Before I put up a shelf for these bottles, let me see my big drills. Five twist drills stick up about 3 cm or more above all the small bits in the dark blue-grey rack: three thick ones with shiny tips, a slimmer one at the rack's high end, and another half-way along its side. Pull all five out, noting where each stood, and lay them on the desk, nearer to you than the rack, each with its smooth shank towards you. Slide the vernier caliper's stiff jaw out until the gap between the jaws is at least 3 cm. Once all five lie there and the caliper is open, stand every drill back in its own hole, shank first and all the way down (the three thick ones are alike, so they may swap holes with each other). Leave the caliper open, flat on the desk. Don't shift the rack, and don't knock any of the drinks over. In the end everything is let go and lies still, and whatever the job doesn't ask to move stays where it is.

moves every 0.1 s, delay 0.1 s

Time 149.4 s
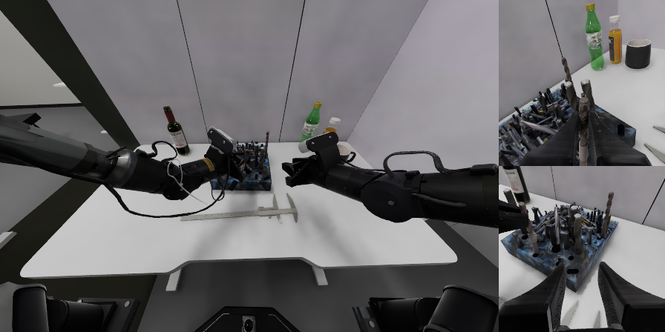C543 R528570325456544578587499550032 L497571337562530572571518432009

L496517498497499500492
L495516498497498500492
L493516498496497498492
L492516499496497496492
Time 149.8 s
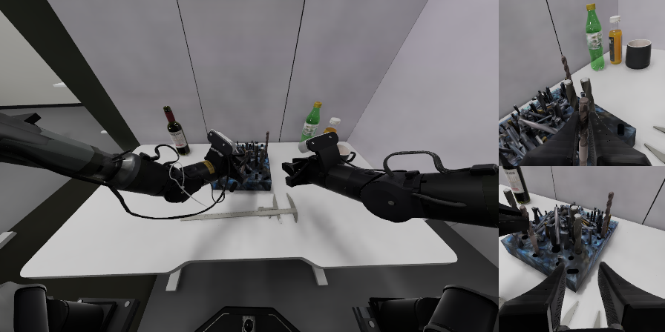C543 R528570325456544578587499550032 L497572337562529573572516432009

L491517499496496495492
L490517500496496494492
L489519500496496494492
L488521500495496494492
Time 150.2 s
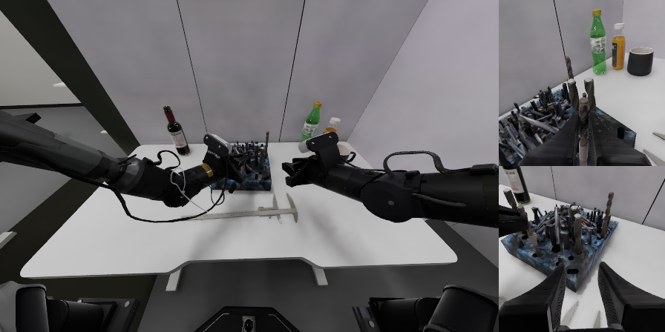C543 R528570325456544578587499550032 L495573337562523575575509435009

L489523499494496495492
L489525499494497497492
L490525498494497499492
L490528498494498501492
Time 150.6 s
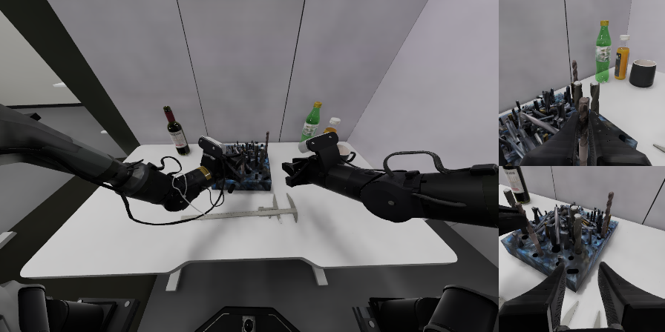C543 R528570325456544578587499550032 L494573338562517577578502437009

L490530498493498501492
L490531497493498503492
L491530497493498504492
L491530496493498506492
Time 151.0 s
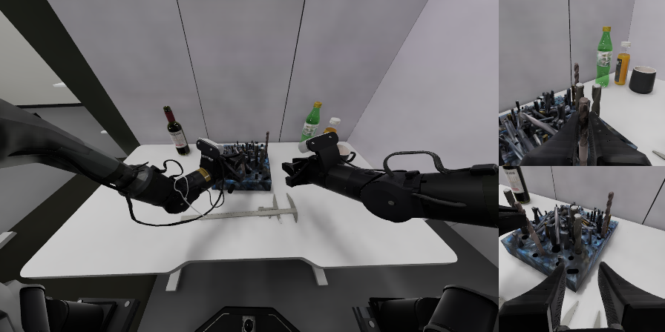C543 R528570325456544578587499550032 L493573338562513577578499437009

L492530496492498506492
L492530496492498506492
L492530496492498506492
L492529496493499506492
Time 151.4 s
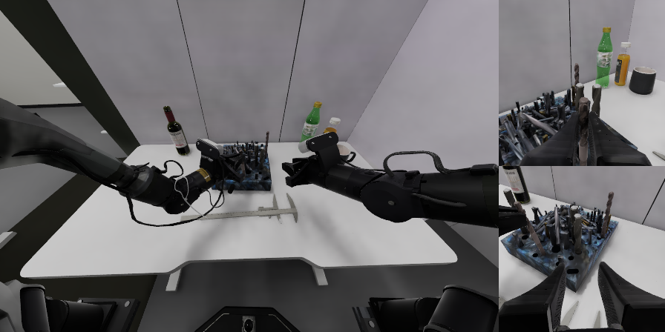C543 R528570325456544578587499550032 L493573338562513577578499438009

L493526497493499506492
L493525497493499506492
L493526497493499506492
L495521497494500508492
L497515496494501511492
L500512495495502515492
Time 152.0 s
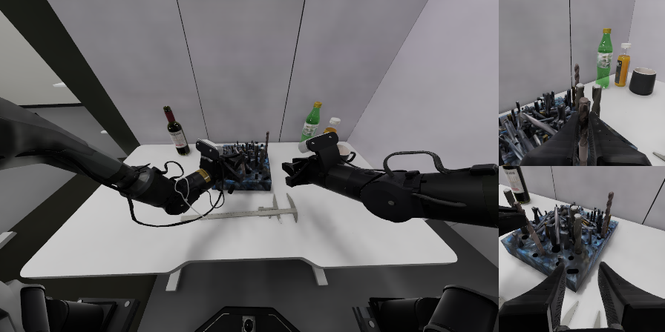C543 R528570325456544578587499550032 L493573338562513577578499438009

L502510494495503518492
L504507494497504517492
L504505495497504514492
L502504496497502510492
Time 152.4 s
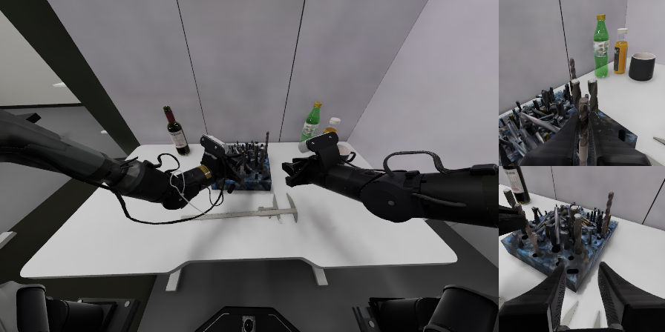C543 R528570325456544578587499550032 L494573337562524575575510435009

L501502497498501506492
L500503497498501504492
L501503498498501503492
L501503498
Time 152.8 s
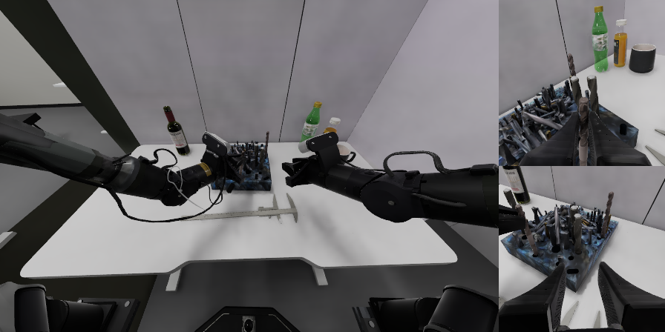C543 R528570325456544578587499550032 L494573337561527574574512434009

L501503498
L501503498
L502499499
L502496500
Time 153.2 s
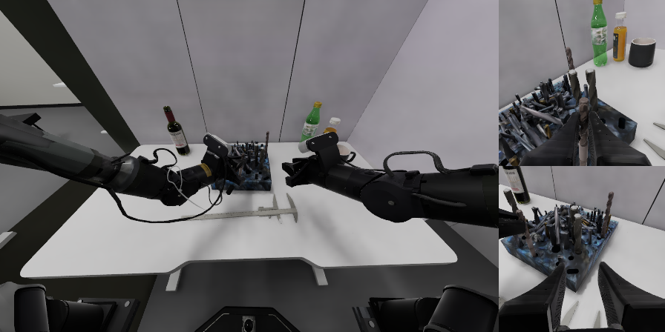C543 R528570325456544578587499550032 L494575336561530573574512434009

L501496500
L501496500
L501496500
L501496500
L501497500
L501497500
L501497501
L500497501
L500497500
L500497500
L500498501
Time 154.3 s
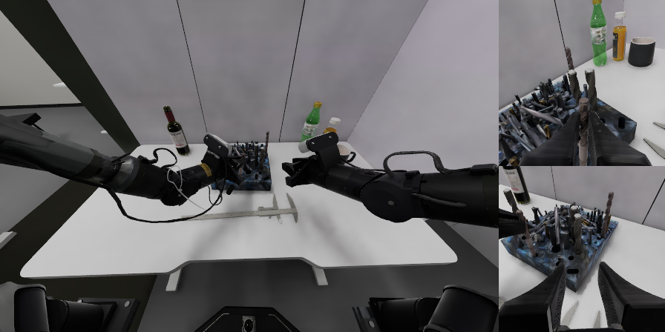C543 R528570325456544578587499550032 L494575336561531573574513434009

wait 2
L500500500500499497492
L499502501500498496492
L496505501500497494492
L494510501498497493492
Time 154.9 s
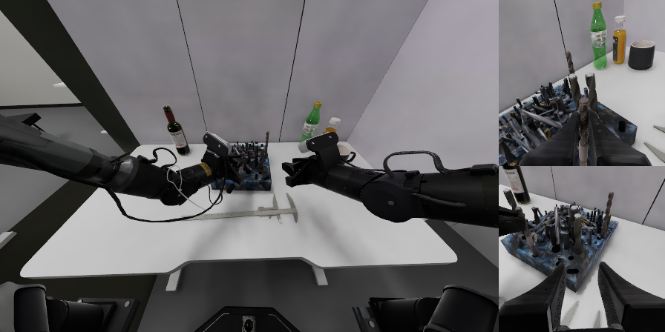C543 R528570325456544578587499550032 L494573337561527574574513434009

L492515501496496492492
L492516502496496492492
L493514501497497494492
L494513501497497495492
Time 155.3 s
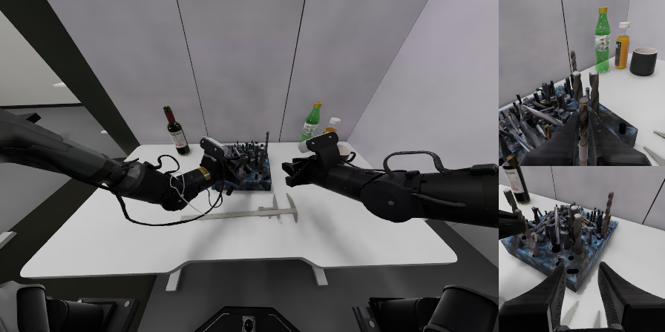C543 R528570325456544578587499550032 L493576337561524576577505436009

L495513501498497495492
L495511500498498496492
L495511500498498496492
L495511501497498496492
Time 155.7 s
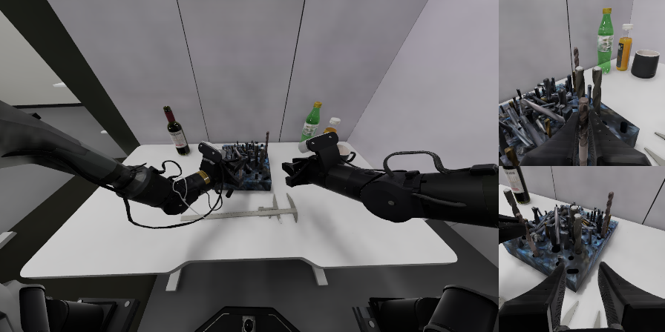C543 R528570325456544578587499550032 L492578337561522576578502438009

L496510500498498498492
L497508500
L497507500
L497507500
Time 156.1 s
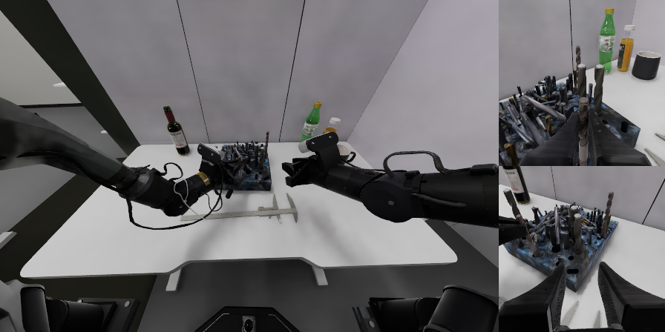C543 R528570325456544578587499550032 L492579337560521577579500438009

L497507500
L497506500
L497505500
L498504500
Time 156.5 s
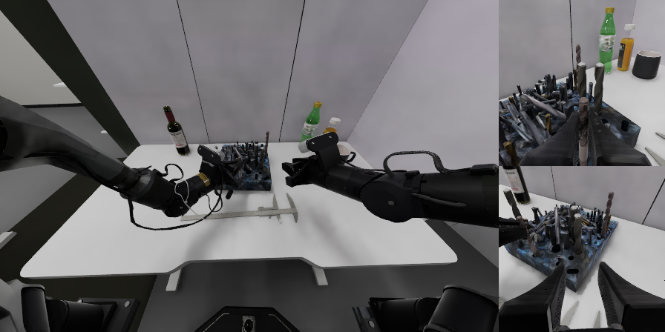C543 R528570325456544578587499550032 L491580337560522577579500438009

L499503500
hold
hold
hold
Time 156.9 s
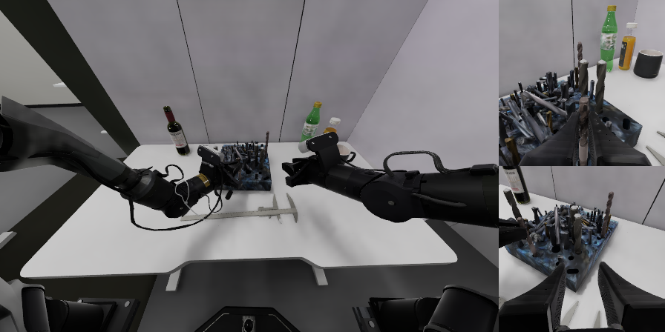C543 R528570325456544578587499550032 L491580337560522577579500439009

hold
L500500499500500500524
L500500499500500500524
L500500500500500500516
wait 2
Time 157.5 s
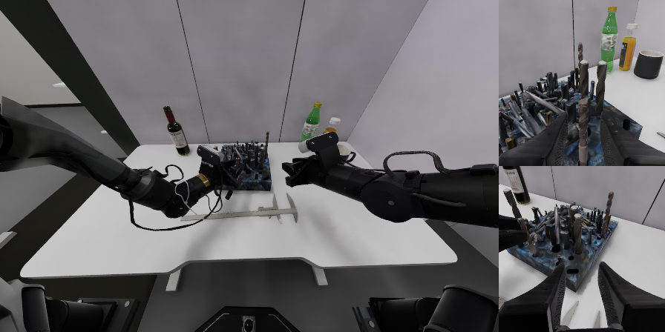C543 R528570325456544578587499550032 L491580337560522577579500439031

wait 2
L492498489
L484495479
L478489471498500502500
L477482469497500503500
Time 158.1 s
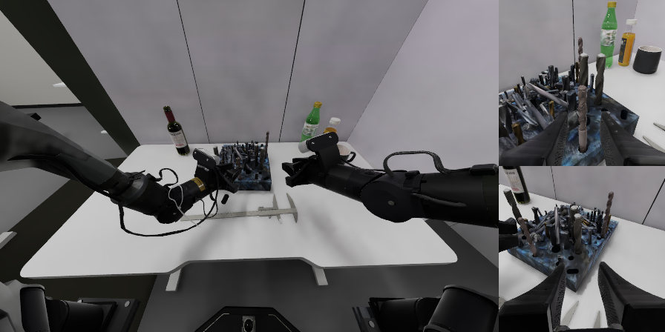C543 R528570325456544578587499550032 L487580332559524577579500439031

L480484473496500504500
L479487473494500506500
L479488473492500507500
L480489474492500507500
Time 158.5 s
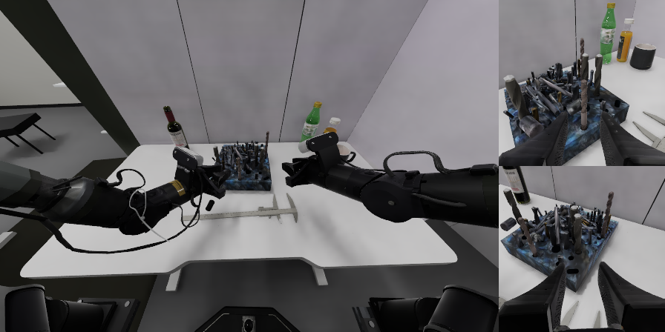C543 R528570325456544578587499550032 L479574323557531576580499440031

L487494482495501505500
L490495485496501504500
L491494486497501504500
L491492486497501504500
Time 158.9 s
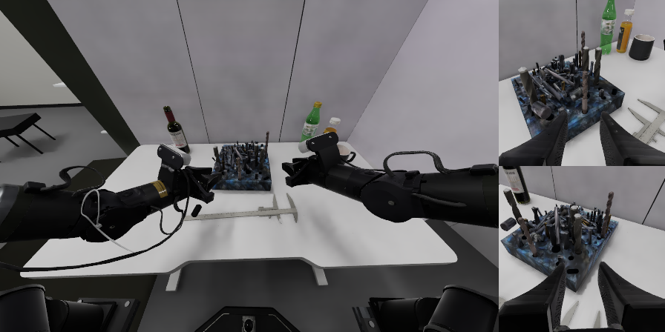C543 R528570325456544578587499550032 L475571317556538574580499440031

L492494488497501503500
L493496490497501503500
L494496491498501503500
L495496492498501502500
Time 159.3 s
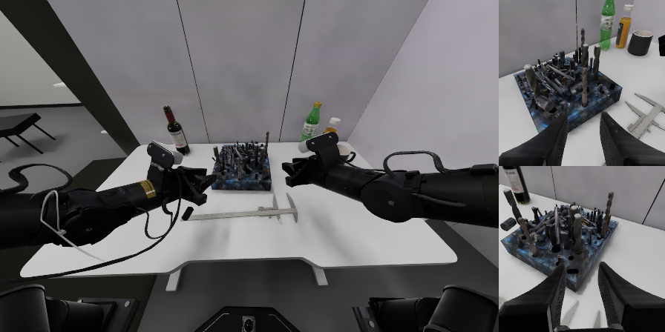C543 R528570325456544578587499550032 L473569314555541572580499440031

L495496492
L496496492499501502500
L497497494
L498498496
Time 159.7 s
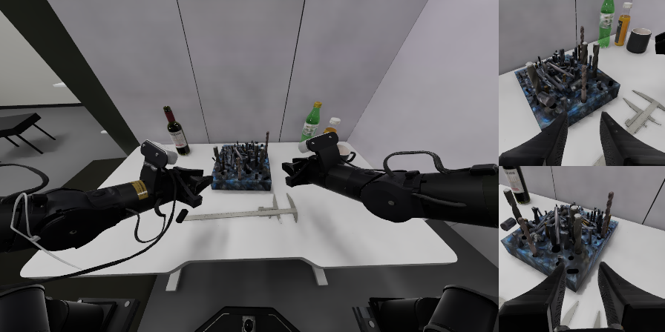C543 R528570325456544578587499550032 L471568312555543572580499440031

L499499498
L499499499
L499498499
L500499499
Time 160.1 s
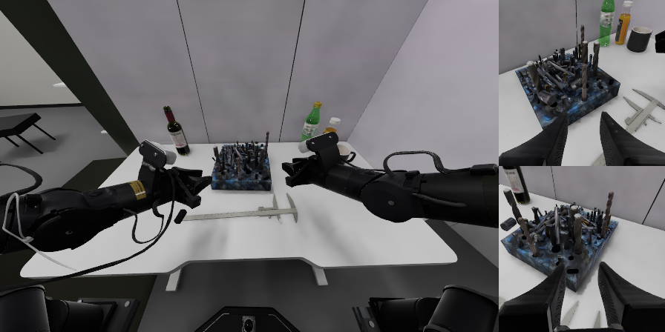C543 R528570325456544578587499550032 L471568312555543572580499440031

L500499499
hold
hold
hold
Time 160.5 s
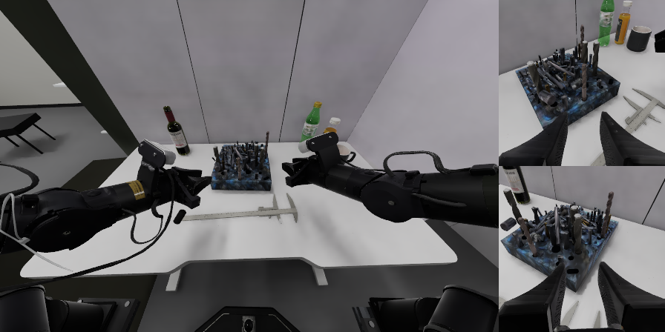C543 R528570325456544578587499550032 L471568312555543572580500439031

hold
hold
hold
hold
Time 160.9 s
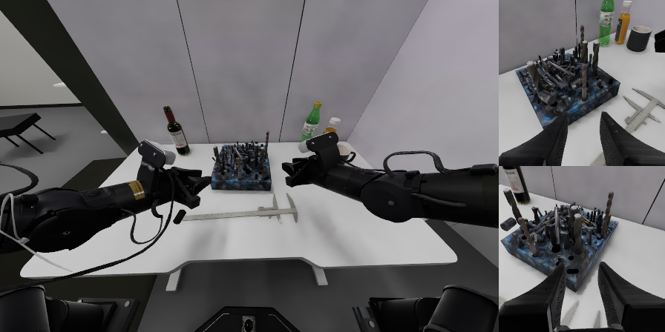C543 R528570325456544578587499550032 L471568312555543572580500439031

hold
hold
hold
hold
